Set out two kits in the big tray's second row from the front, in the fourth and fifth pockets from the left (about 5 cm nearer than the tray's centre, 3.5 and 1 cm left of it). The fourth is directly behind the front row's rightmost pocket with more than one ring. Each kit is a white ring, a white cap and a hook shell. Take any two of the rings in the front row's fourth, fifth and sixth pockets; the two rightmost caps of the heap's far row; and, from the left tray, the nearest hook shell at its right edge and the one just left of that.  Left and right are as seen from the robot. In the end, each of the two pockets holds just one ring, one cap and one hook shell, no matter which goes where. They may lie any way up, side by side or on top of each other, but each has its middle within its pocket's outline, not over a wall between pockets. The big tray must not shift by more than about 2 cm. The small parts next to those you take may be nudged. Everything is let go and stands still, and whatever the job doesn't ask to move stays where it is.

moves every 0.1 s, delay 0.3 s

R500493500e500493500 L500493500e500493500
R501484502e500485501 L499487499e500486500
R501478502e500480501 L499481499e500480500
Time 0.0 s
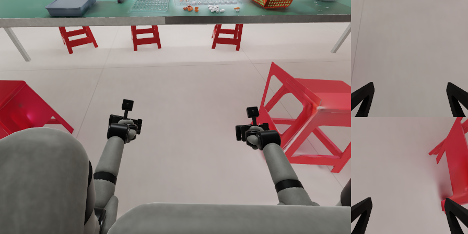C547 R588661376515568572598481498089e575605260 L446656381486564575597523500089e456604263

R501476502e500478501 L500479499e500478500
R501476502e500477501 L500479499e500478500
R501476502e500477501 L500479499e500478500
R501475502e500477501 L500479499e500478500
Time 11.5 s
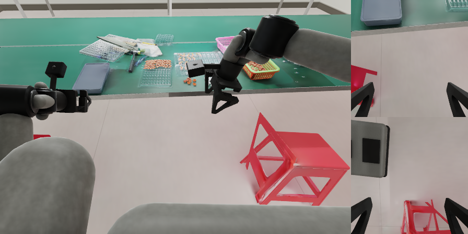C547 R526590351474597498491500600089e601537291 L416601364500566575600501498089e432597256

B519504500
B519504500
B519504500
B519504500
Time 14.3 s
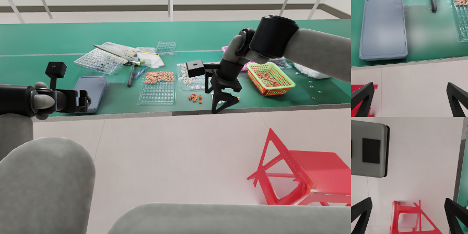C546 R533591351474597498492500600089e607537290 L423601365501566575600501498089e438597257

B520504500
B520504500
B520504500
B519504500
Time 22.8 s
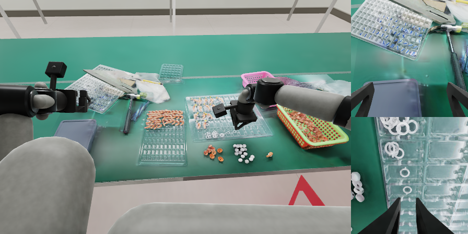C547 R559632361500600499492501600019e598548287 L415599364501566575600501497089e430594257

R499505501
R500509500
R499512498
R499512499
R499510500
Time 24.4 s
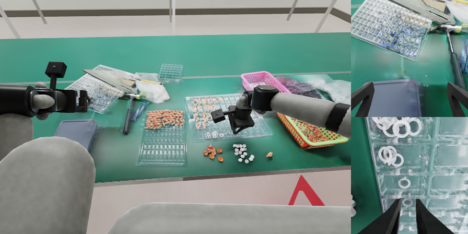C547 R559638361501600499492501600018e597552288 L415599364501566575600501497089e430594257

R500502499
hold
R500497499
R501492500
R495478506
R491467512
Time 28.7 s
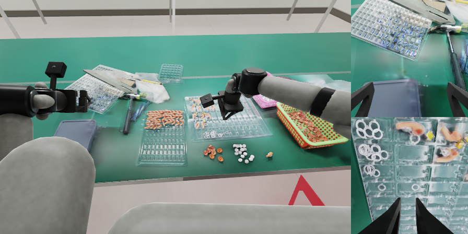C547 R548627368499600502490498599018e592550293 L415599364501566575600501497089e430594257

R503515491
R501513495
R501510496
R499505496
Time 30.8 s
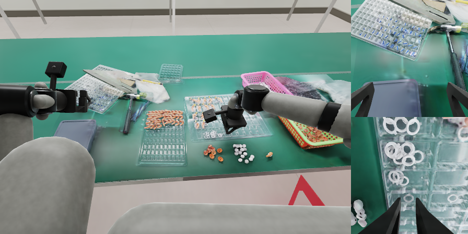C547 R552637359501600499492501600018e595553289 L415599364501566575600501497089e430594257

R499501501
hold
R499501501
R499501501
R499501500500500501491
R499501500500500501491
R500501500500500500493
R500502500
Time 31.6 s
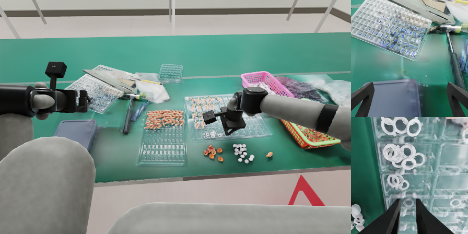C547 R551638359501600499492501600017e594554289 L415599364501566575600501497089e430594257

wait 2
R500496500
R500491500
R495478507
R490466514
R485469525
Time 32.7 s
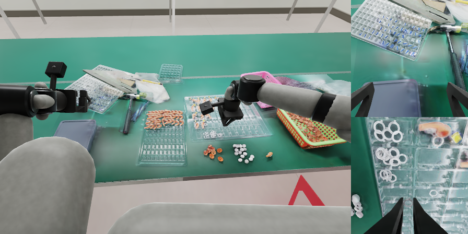C547 R548630365501600499492501600012e591551293 L415599364501566575600501497089e430594257

R496507505
R499507501
R500505501
R499499503
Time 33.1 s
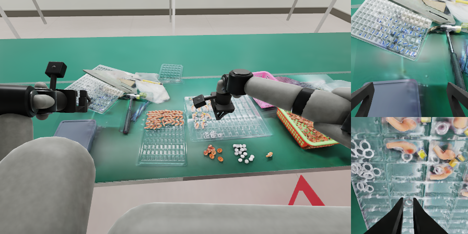C547 R543631372501600499492501600012e584553297 L415599364501566575600501497089e430594257

R499497503
R499497503
R499497503
R499496503
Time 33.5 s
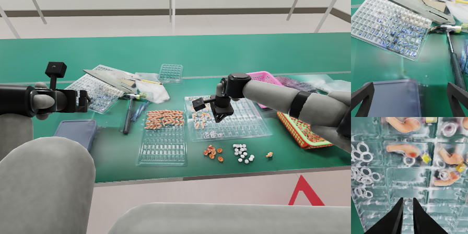C547 R543634371501600498492502600012e583554298 L415599364501566575600501497089e430594257

R500497502
R500498501
R500498501
hold
hold
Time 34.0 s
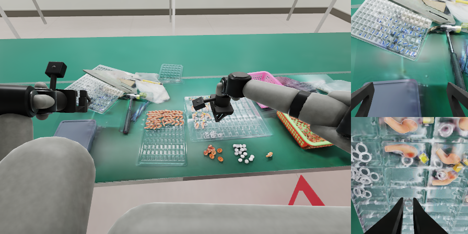C547 R543633372501600499492501600012e583554298 L415599364501566575600501497089e430594257

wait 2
R500502501
R500505501
R499508501
R499510499
R499508499
R499506499
R499503500500500501508
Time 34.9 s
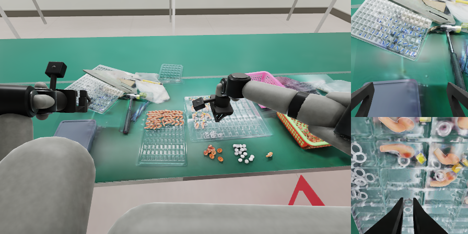C547 R543635373501600499492501600012e583555298 L415599364501566575600501497089e430594257

R499501499500500501508
R500501499499500500506
hold
hold
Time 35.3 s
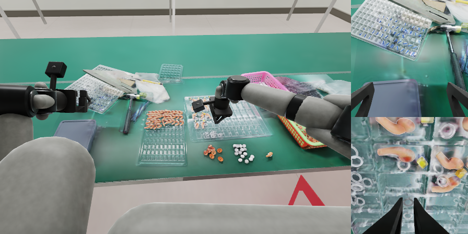C547 R542637373500600500492500600018e582556298 L415599364501566575600501497089e430594257

hold
R499495499
R499489499
R505482493500497500500
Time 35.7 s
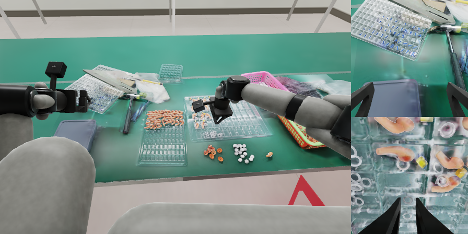C547 R543637373500600499492501600018e583556298 L415599364501566575600501497089e430594257

R510475488500493500500
R527479477499487499511
R535486466499482498511
R542493459499479498507
R544496458499478498500
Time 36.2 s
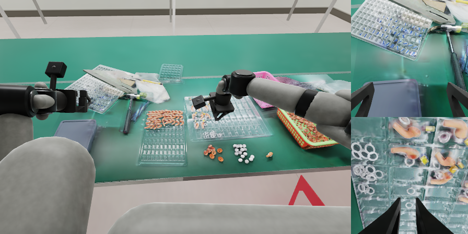C547 R542629370498600501483499599020e588552295 L415599364501566575600501497089e430594257

R543499461500479498500
R539501463500480499500
R529505472500485499500
R522508481499491499500
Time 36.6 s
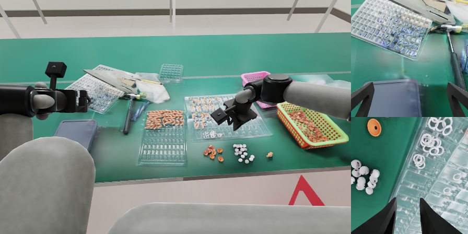C547 R555626354499600500453500588028e602543283 L415599364501566575600501497089e430594257

R511511490499496499500
R504515494
R502514496
R500511497
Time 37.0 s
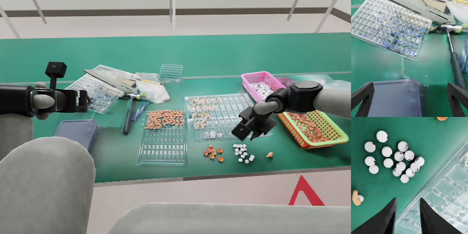C547 R565627345500600500437500577028e608537275 L415599364501566575600501497089e430594257

R499505498
R500503498
R501502498
R501502498
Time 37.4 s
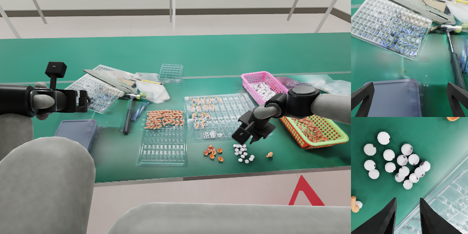C547 R566631344500600500437500577028e608538275 L415599364501566575600501497089e430594257

R501502498
R501502498
hold
hold
hold
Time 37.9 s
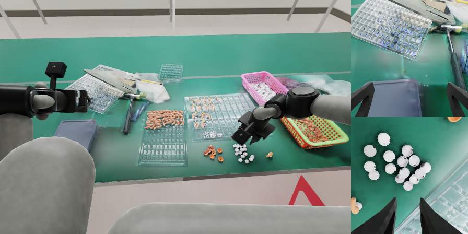C547 R566631344500600499437501577028e608539275 L415599364501566575600501497089e430594257

hold
R499504500
R499509500
R499512499
R499512498
R499509499
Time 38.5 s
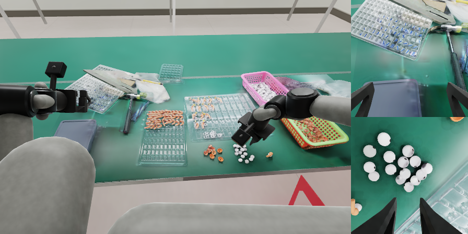C547 R566633344500600499437501577028e608540276 L415599364501566575600501497089e430594257

R498506500
R499503500
hold
R500499501500500500480
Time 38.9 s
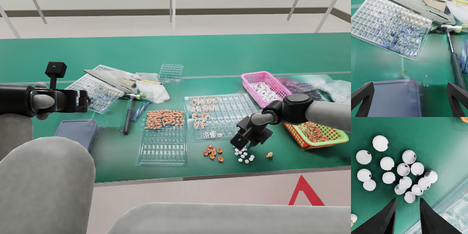C547 R566637344500600499437501577028e607542276 L415599364501566575600501497089e430594257

R500499501500500500480
R500499501500500500490
hold
hold
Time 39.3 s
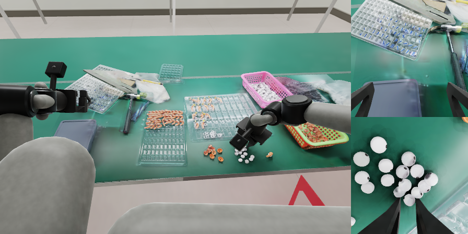C547 R566638344500600499437501577009e607542276 L415599364501566575600501497089e430594257

hold
R500494500
R500489500
R495477508501505500500
R490467517500511500500
R483469532501520500500
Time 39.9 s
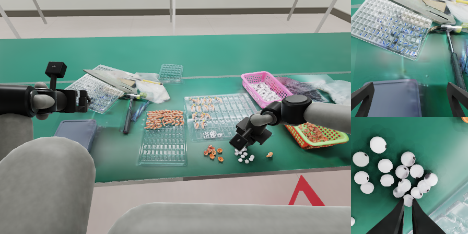C547 R565638344500600499436501577009e607542277 L415599364501566575600501497089e430594257

R475476544501526500500
R467488544500527501500
R466495543500528501500
R472501533500522501500
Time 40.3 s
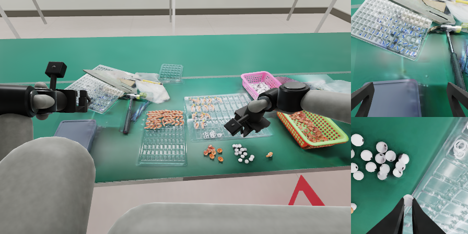C547 R561628355501600500459501591009e603543282 L415599364501566575600501497089e430594257

R477505523500514501500
R488509511499507501500
R497511503
R499508499
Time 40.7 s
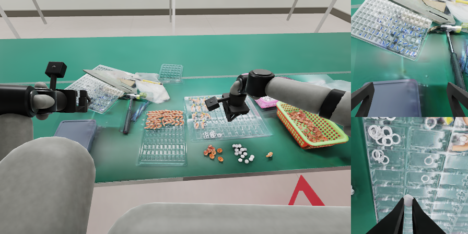C547 R551628369500600500489500599009e593550292 L415599364501566575600501497089e430594257

R501505501
R499501502
R499498503
R500497503
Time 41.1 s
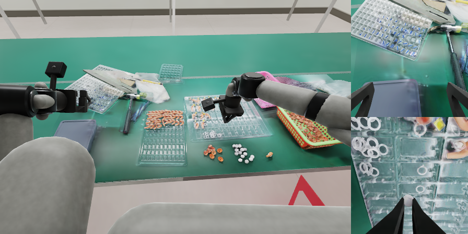C547 R551633369500600498492502600009e590553294 L415599364501566575600501497089e430594257

R500497503
R500497502
R500497502
R500498502
R500498501
hold
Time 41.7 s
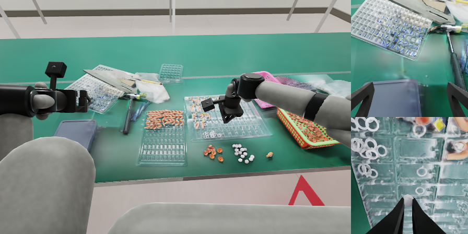C547 R551633369500600498493502600009e589554294 L415599364501566575600501497089e430594257

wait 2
R499502500
R498506500
R498509499
R499511499
R499508499
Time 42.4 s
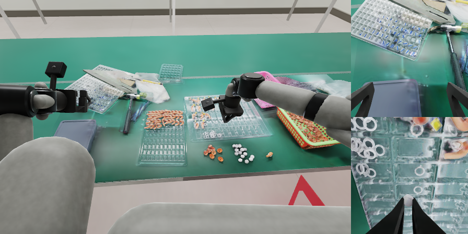C547 R550633370500600499493501600009e589554294 L415599364501566575600501497089e430594257

R499505500
R499502500500500500508
R499501500500500500508
R499501500500500500506
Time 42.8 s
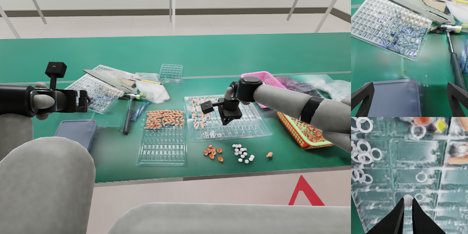C547 R550636370500600499493501600009e588555294 L415599364501566575600501497089e430594257

hold
hold
hold
R500495499
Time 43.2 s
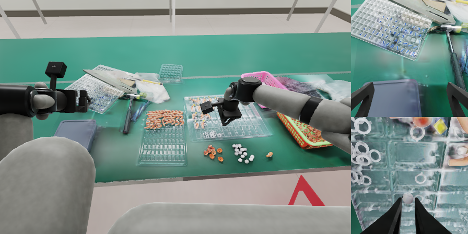C547 R550637370500600499492501600016e588556294 L415599364501566575600501497089e430594257

R500489500
R504480491500498500500
R508472483500497500500
R520476469499496499500
R526486457498494498500
R529495451498493498500
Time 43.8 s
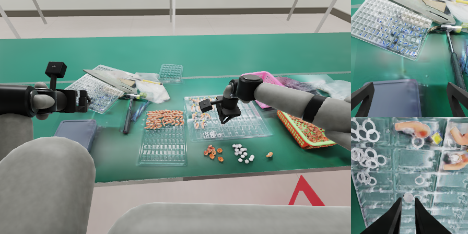C547 R548630368498600501488498599016e592552291 L415599364501566575600501497089e430594257

R529499453499493499500
R522504464499495499500
R517510471498496499500
R509514483
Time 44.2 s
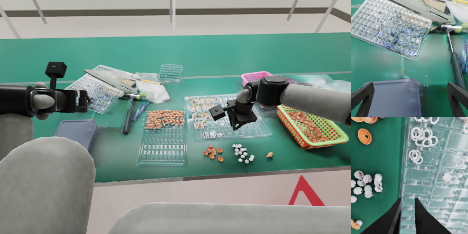C547 R555625353499600501480499598016e602545283 L415599364501566575600501497089e430594257

R501514491
R501511496
R501509496
R498505496
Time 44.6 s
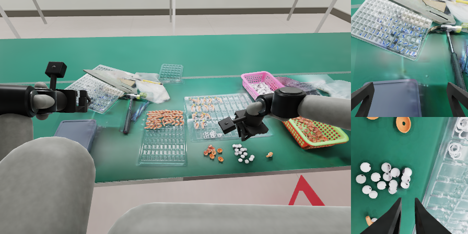C547 R560629345500600500475500597016e607542277 L415599364501566575600501497089e430594257

R499503497
R500502497
R500502497
R499502497
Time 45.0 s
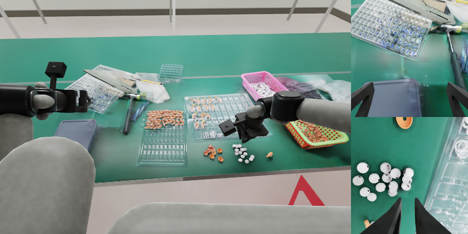C547 R561631344500600500476500597016e607543277 L415599364501566575600501497089e430594257

R499502497
R500501498
hold
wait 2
R499504499
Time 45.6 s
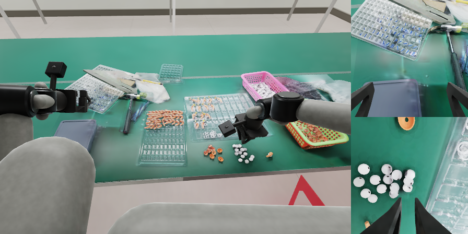C547 R561632344500600499475501597016e607543277 L415599364501566575600501497089e430594257

R499509499
R499513499
R499513499
R499509499
R498506500
R498503500
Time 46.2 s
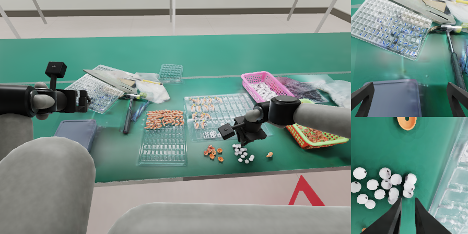C547 R561635344500600499475501597016e606545277 L415599364501566575600501497089e430594257

hold
R499499501501500500492
R499499501501500500492
hold
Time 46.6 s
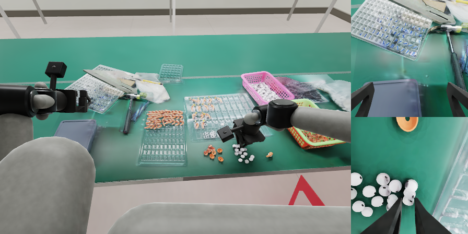C547 R561638343500600499475501597016e606547277 L415599364501566575600501497089e430594257

hold
hold
hold
R500494500
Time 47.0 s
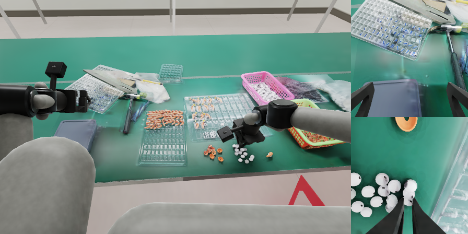C547 R561638344500600499475501597010e606547277 L415599364501566575600501497089e430594257

R500489499
R494478507500502500500
R491468517500504500500
R481470531500507500500
R470475544501508500500
R466487546500508500500
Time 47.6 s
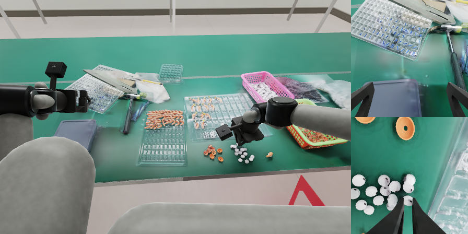C547 R559634344500600499476501597010e605546279 L415599364501566575600501497089e430594257

R464493545500508501500
R472499535500507501500
R478502525500505501500
R489507512
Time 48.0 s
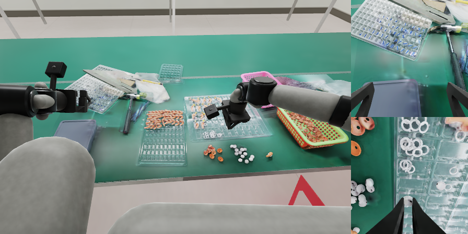C547 R548628362501600499488501599010e595550290 L415599364501566575600501497089e430594257

R499508506
R501508501
R503506501
R500500503
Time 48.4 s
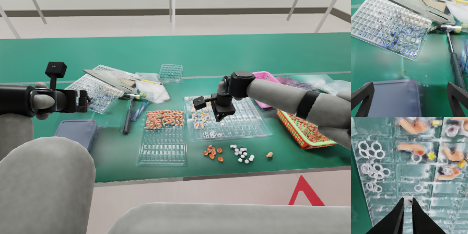C547 R542630369500600499491501600010e587554296 L415599364501566575600501497089e430594257

R500498503
R501497503
R502497503
R502497503
